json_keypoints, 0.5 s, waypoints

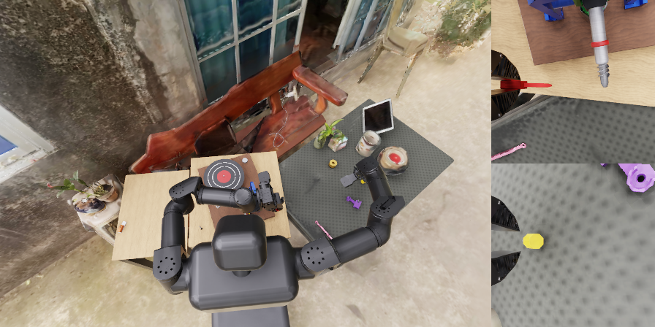R 439 -707 60, 14 -45 -88, 95 30 0, 22. L 286 -186 144, 3 -30 -95, 8 -95 30, 10. Camera -93 -20 1300, 49 -3 -87, -9 -100 -2
{"right": {"points": [422.4, -653.6, 166.5, 418.8, -713.5, 60.5, 458.9, -701.0, 60.4]}, "left": {"points": [282.3, -149.6, 258.9, 287.1, -199.7, 148.9, 284.7, -171.5, 140.0]}}

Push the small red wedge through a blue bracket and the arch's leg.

{"right": {"points": [422.5, -653.3, 166.3, 418.8, -713.1, 60.3, 458.7, -700.7, 60.2]}, "left": {"points": [261.8, -129.2, 212.9, 263.7, -148.4, 94.1, 259.7, -128.8, 92.6]}}
